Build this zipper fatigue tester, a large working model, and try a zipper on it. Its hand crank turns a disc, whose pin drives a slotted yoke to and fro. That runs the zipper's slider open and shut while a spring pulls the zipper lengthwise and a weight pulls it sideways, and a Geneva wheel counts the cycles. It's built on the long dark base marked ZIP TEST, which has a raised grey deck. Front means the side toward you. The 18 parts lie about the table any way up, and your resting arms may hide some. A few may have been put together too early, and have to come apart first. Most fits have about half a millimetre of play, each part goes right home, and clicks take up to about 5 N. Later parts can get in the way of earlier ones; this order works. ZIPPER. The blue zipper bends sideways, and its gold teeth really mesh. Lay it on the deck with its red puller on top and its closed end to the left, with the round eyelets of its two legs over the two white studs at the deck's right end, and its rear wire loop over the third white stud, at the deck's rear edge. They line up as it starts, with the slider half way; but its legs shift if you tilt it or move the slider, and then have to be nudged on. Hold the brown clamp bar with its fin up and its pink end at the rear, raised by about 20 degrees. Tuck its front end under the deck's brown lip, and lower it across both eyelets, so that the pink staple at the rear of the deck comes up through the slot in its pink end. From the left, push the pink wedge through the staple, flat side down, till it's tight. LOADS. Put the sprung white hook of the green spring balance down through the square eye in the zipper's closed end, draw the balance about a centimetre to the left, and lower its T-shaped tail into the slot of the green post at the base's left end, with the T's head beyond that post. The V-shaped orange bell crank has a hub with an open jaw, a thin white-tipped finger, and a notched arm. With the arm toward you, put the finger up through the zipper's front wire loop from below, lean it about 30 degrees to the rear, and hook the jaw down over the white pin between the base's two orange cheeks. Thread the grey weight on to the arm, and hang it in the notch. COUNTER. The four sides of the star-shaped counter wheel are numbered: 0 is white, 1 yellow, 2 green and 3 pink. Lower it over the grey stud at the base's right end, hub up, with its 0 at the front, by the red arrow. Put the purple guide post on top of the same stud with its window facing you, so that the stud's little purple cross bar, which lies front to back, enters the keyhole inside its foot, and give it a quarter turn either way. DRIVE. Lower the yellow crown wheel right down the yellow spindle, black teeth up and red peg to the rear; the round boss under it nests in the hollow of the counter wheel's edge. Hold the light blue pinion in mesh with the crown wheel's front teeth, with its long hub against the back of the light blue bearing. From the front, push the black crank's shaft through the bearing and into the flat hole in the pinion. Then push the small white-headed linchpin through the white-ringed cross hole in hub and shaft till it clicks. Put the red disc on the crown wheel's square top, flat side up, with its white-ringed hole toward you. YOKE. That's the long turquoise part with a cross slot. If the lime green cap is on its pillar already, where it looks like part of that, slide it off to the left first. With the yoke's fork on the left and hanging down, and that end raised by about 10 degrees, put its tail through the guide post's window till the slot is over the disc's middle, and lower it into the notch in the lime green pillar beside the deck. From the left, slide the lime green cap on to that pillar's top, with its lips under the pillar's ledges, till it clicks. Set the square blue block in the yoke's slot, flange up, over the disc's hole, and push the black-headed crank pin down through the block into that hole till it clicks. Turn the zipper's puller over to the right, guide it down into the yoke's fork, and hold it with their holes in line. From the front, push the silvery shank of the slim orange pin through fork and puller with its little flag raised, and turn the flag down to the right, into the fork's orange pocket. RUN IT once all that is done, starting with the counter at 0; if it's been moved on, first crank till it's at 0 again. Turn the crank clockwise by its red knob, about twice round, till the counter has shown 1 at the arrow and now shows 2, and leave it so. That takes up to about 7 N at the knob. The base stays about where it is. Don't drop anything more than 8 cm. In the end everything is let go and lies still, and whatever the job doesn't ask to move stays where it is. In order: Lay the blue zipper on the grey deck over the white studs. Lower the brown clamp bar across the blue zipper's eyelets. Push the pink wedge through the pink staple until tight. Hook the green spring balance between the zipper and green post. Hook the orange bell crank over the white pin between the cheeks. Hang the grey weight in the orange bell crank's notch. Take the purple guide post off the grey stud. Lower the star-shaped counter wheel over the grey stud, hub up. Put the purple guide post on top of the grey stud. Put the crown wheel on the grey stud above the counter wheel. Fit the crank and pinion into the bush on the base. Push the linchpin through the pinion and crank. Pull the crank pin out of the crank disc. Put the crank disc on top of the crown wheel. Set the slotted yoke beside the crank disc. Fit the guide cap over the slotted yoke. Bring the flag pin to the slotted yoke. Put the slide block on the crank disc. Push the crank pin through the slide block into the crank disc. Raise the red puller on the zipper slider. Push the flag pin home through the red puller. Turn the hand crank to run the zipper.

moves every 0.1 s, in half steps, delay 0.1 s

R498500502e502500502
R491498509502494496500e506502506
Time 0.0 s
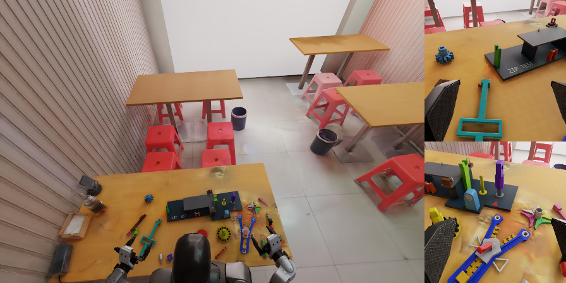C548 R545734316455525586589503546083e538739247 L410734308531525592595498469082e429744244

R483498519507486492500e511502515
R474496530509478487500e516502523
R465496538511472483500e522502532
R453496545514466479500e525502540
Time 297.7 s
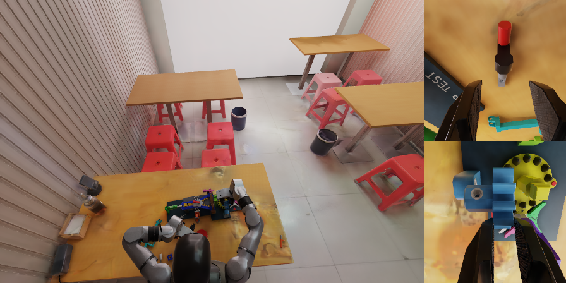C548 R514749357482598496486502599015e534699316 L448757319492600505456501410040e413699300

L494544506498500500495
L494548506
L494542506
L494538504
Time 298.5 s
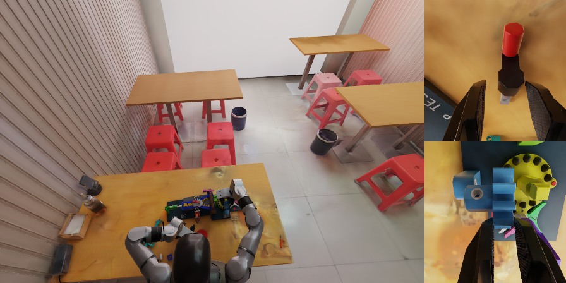C548 R514749357482598496486502599015e534699316 L446768321493600504458501409034e413705301

L498504500500500500475
L498504500500500500475
L498502500500500500488
L498502498500500500489
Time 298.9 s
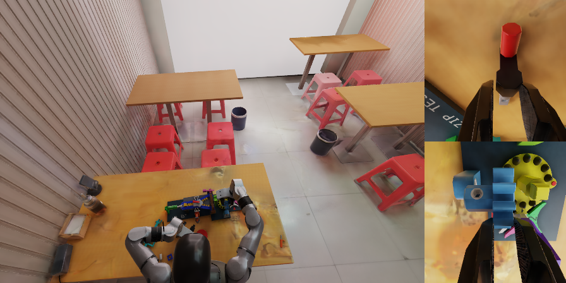C548 R514749357482598496486502599015e534699316 L446768321493600504457501410020e413705301

L498502498500500500489
L498502500500500500489
L498494498
L498488500
L498472498
L502456498
L502456498
L502462496
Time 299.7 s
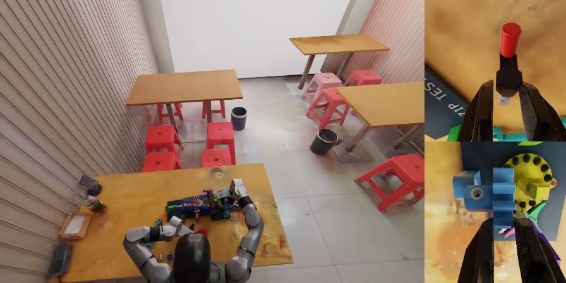C548 R514749357482598496486502599016e534699316 L446763321493600506457502410020e412702300

L502478496
L502488496
L502494496
L502496498
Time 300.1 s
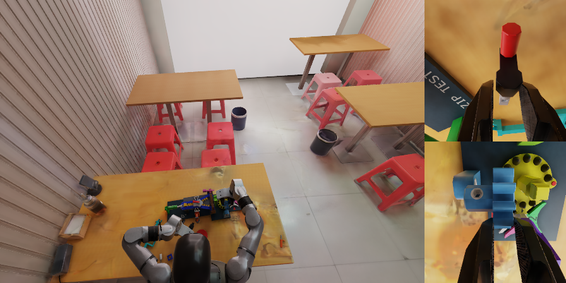C548 R514749357482598496486502599016e534699316 L446760321493600505457501410020e412700299

L502496498
L502496500
hold
hold
hold
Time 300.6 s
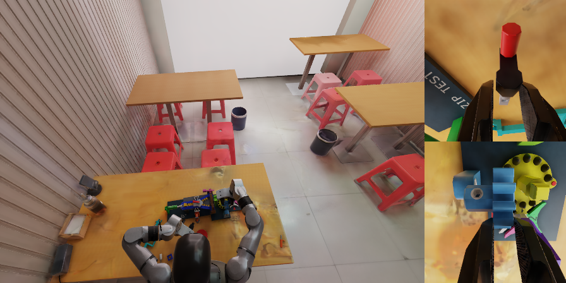C548 R514749357482598496486502599016e534699316 L446760321493600505457501410020e412700299

hold
L500470506506498498490
L499440512512496499490
L497412544532492496490
L495400570549490494490
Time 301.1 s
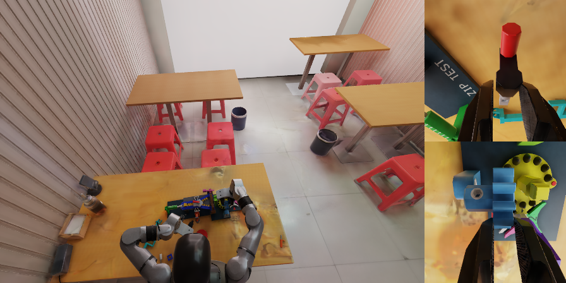C548 R514749357482598496486502599016e534699316 L446753323493599511459507409020e411697298

L491404590567488491490
L493410600579488492490e493476481
L501412594585492490490e497484488
L504412585585494488490
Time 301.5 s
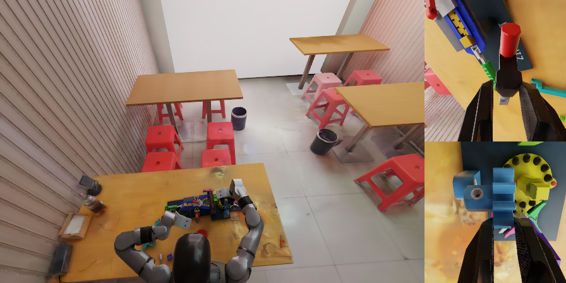C548 R514749357482598496486502599016e534699316 L446736338497588548465544417020e410691295

L519420564579498486490
Re496488502 L537420549577504486490
Re494488502 L546438529559508488490
R500504498 L541460513541508491490
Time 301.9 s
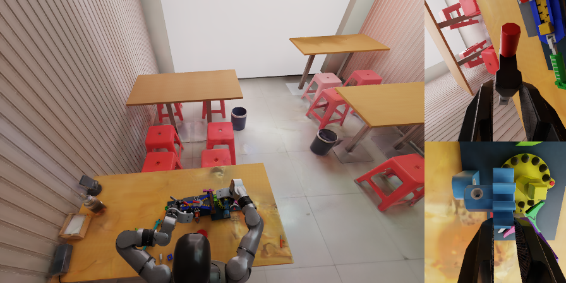C548 R514749357482598496486501599016e534698316 L451722348504558582470578446020e411692296

R500508502 L538478505525508494490
R495506508 L538486501520508495490
R491506509500498502490 L538492497514510497490
R491506509 L540494497514510497490
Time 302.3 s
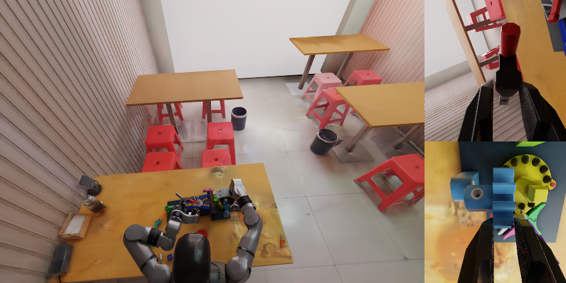C548 R514750358481598496486502599016e533698316 L458719349510546588470586459020e416695302

R495508508 L553502492508514499490
R500510504 L569512487506518500490e545550537
R500510502 L596526479502524506490e571556549
R500510502 L616528474506532506490
